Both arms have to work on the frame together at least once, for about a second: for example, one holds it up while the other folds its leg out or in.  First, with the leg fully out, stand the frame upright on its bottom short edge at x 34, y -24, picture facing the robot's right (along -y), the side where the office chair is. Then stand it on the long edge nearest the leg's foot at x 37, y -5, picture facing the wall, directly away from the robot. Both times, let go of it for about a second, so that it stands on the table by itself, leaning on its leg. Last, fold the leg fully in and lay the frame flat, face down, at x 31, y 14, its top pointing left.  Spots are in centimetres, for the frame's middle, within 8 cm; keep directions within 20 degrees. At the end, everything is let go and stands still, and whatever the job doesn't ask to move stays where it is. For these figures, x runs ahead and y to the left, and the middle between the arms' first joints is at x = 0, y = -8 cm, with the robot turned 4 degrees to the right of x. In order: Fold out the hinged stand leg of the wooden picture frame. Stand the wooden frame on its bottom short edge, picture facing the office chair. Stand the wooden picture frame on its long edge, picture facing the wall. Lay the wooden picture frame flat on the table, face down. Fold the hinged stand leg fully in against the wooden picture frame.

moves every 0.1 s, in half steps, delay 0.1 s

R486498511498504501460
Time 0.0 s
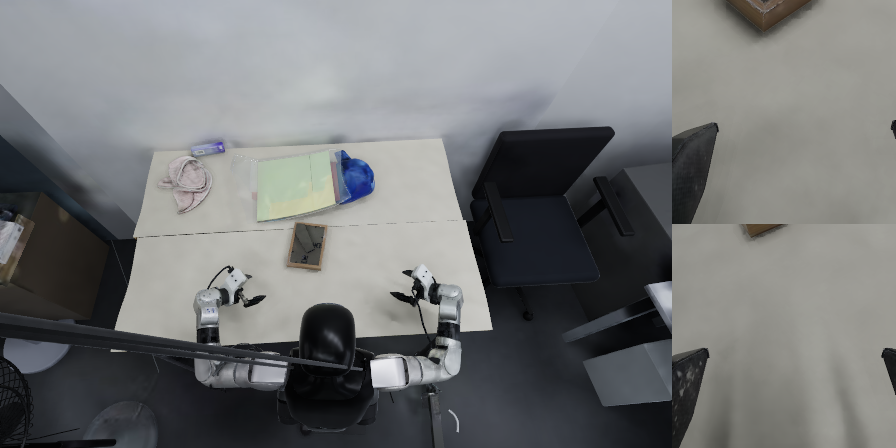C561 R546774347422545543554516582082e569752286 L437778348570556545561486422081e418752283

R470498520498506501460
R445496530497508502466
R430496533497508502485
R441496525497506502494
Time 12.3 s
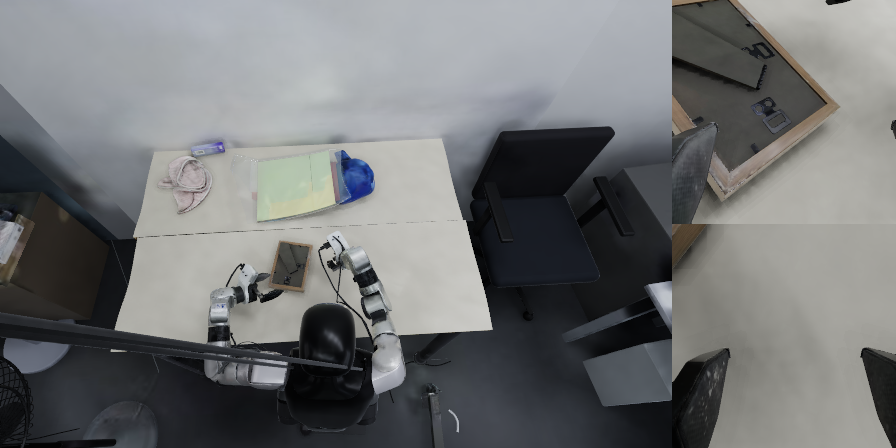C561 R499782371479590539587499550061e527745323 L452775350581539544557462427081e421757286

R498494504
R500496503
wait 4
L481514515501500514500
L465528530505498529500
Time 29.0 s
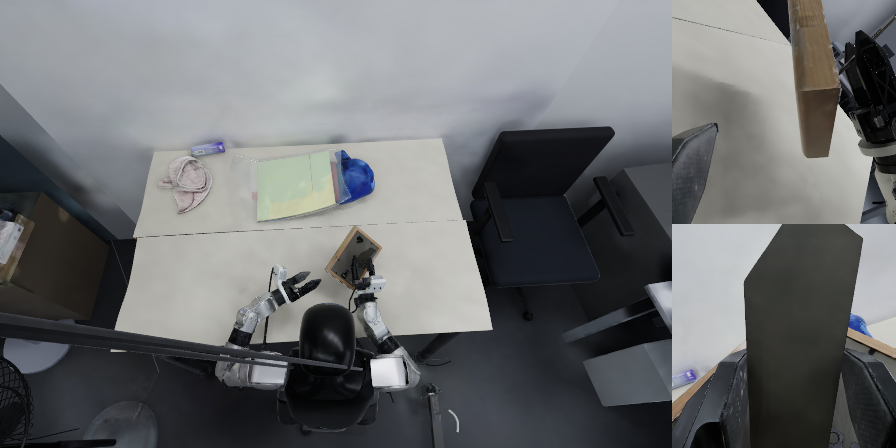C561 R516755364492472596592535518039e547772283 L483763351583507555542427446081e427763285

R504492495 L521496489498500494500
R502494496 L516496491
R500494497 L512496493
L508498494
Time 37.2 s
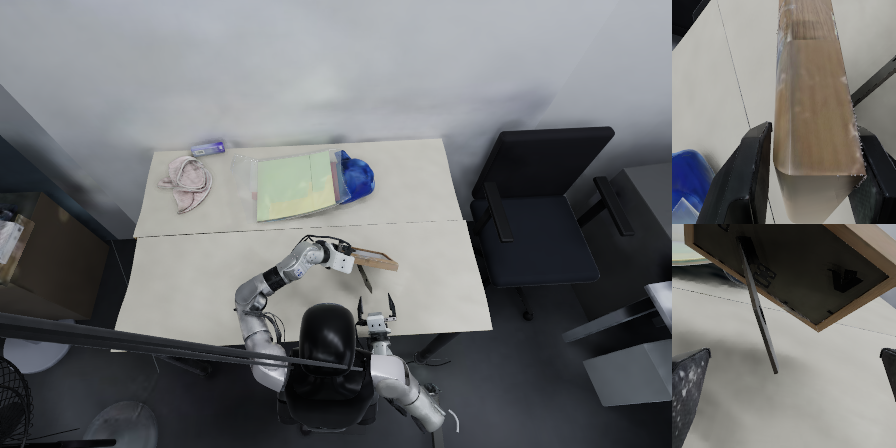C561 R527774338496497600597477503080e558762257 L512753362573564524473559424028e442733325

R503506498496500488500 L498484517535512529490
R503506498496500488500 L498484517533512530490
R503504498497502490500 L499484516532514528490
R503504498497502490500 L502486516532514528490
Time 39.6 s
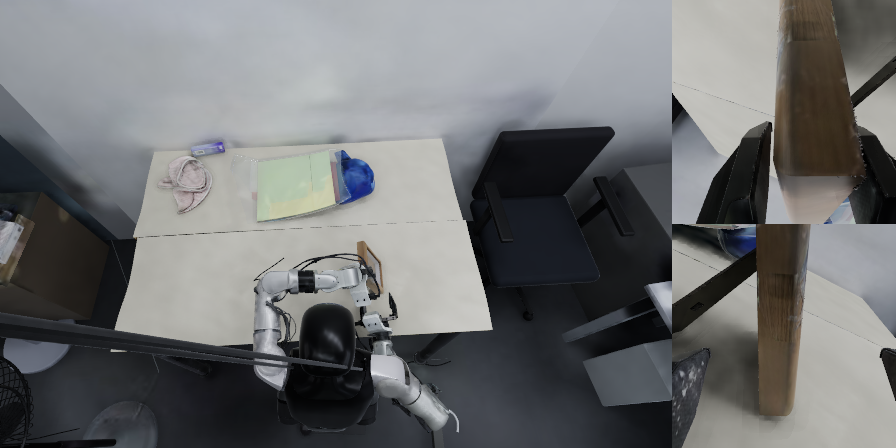C561 R529775338496502600590456504080e560760258 L522762354536583543409541496028e459722328

L501498517502494496490
L498498517502492496490
L498498517502492496490
L498496517502492496490
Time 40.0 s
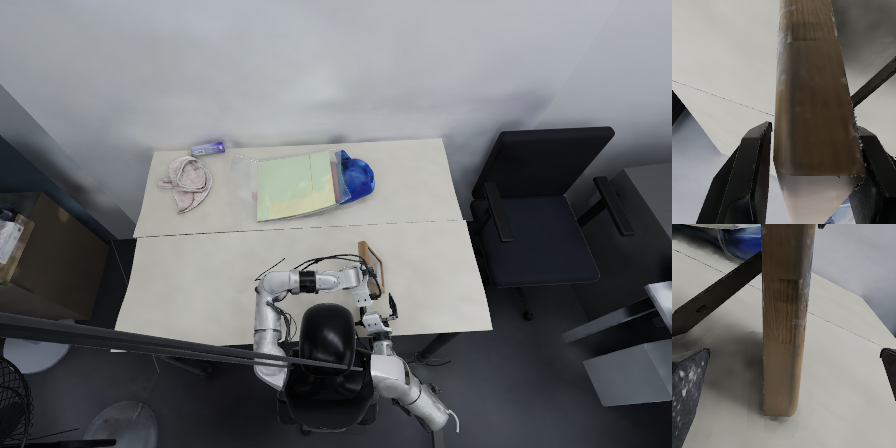C561 R529775338496502600590456504080e560760258 L523762354537582543409542497028e460722328

L497498515502494496490
L495496514500494497490
L497496510
L498496507
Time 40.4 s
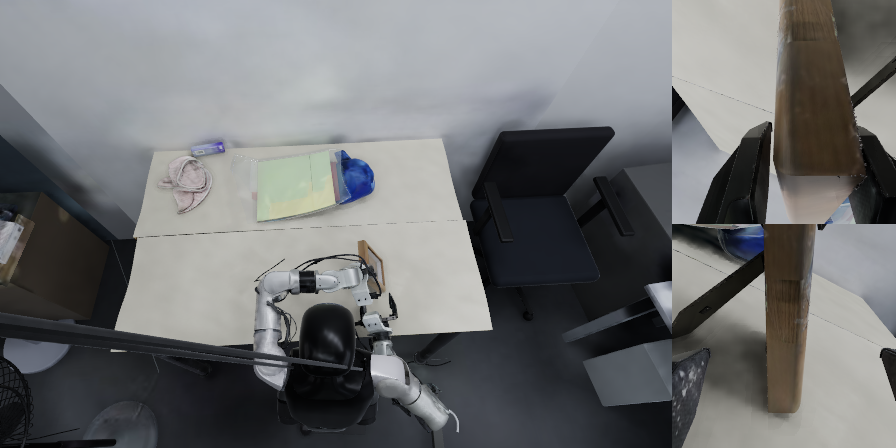C561 R529775338496502600590456504080e560760258 L523762355537582544410543496028e460722328

L498496507
L498496504
L498496504
L500496503
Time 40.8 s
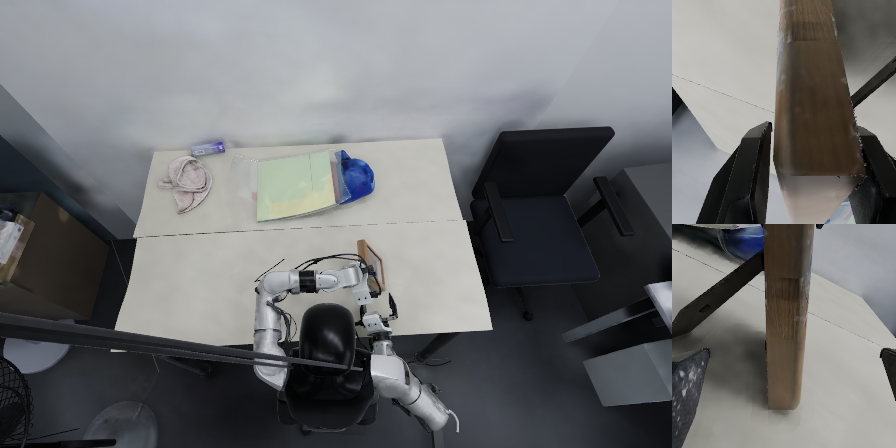C561 R529775338496502600590456504080e560760258 L522762355537582544410544494028e460723328

L501496502
L501496502
hold
hold
L500504500
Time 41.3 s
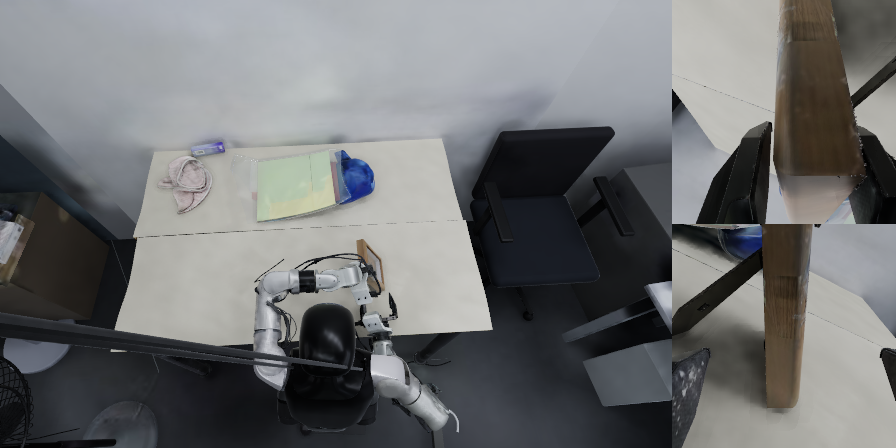C561 R529775338496502600590456504080e560760258 L522762355536582544410543494028e460723328

L500510500
L500512500
L500500500
L500500500500500500490
hold
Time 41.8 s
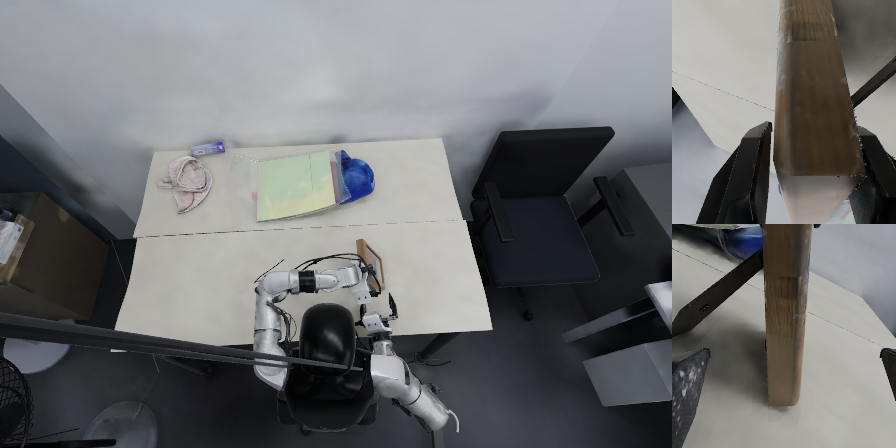C561 R529775338496502600590456504080e560760258 L522762356537581545411544493028e460723328

hold
L500500500500500500530
L500500500500500500530
L502500499500500500525
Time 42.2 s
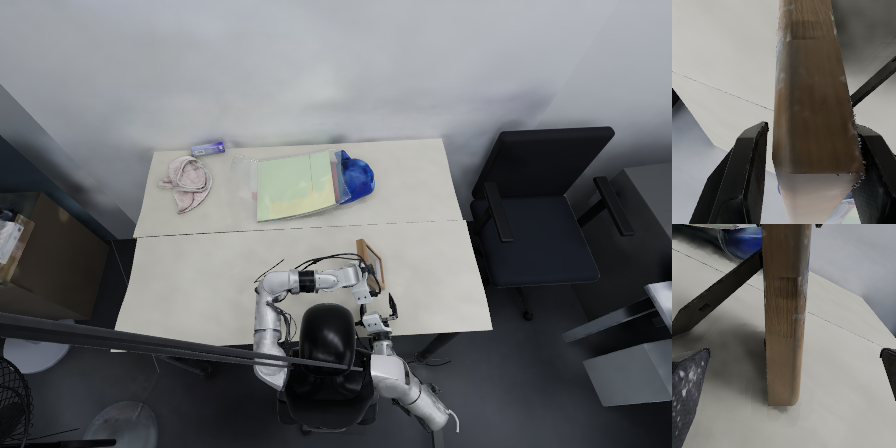C561 R529775338496502600590456504080e560760258 L522762356536582545410544493041e460723328

L502500499500500500506
hold
hold
hold
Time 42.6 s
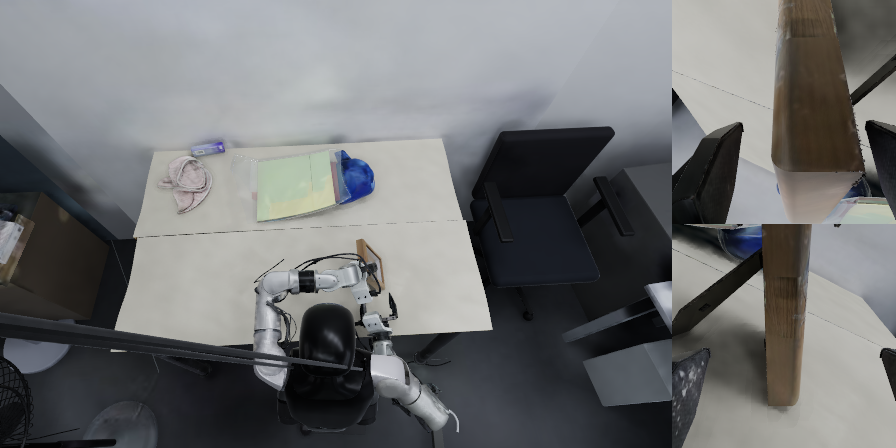C561 R529775338496502600590456504080e560760258 L522762356536582545410544493056e460723328

L493480488500502500524
L483460475500502500524
L477444467500502500514
L478440461
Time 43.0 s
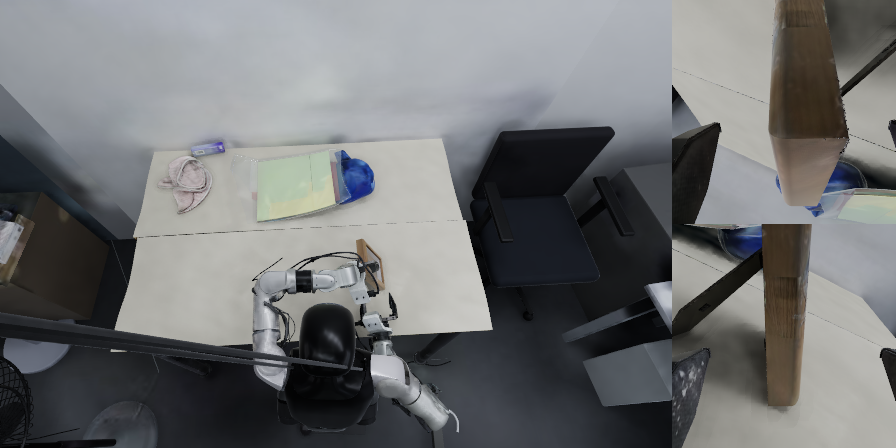C561 R529775338496502600590456504080e560760258 L520759354536582545410543493079e458721328

L487460473
L496482485
L499496496
L500498500
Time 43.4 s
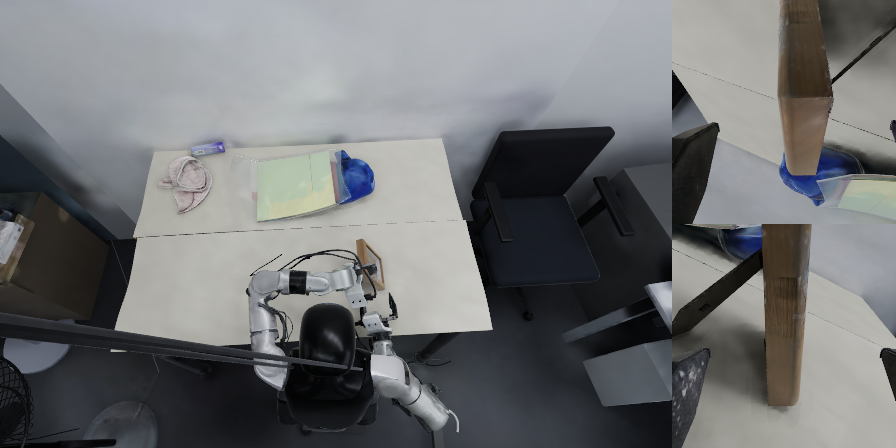C561 R529775338496502600590456504080e560760258 L517753350536582545410543494080e454718328

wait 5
R499510528500500500493 L486498498488496491500
R498520557500502500493 L473496498478492484500
R500526556497502500495 L475496497478492484500
R503526550494502499478 L477494490474494482500
